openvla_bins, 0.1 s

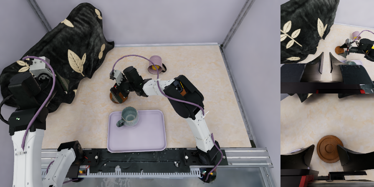R -139 2 940, -82 11 56, 33 -72 62, 86. L -321 -51 679, 4 -63 77, 99 -9 -13, 20. Camera 855, -2 -49 -87

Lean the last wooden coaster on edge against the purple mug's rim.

128 129 129 127 129 128 254 128 128 128 128 128 128 58
